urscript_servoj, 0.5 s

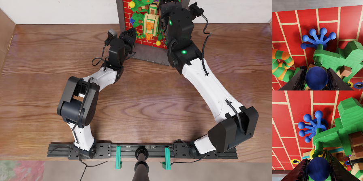R joints 25 95 87 8 19 87, 507 -82 420, 100 9 -1, 0 -7 -100, 24. L joints -22 113 65 41 1 -86, 537 42 209, 93 -36 -10, 7 -12 99, 23. Camera 0 21 873, 34 1 -94, 0 -100 -1
servoj([0.4383, 1.6595, 1.5265, 0.1405, 0.3237, 1.5115]) # right
rq_move(191) # right
servoj([-0.3886, 1.9638, 1.1351, 0.7196, 0.0136, -1.5093]) # left
rq_move(192) # left

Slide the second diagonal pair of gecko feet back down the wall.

servoj([0.4216, 1.6901, 1.5478, 0.1468, 0.3311, 1.5121]) # right
rq_move(222) # right
servoj([-0.3827, 1.9905, 1.1720, 0.7177, 0.0128, -1.5094]) # left
rq_move(221) # left
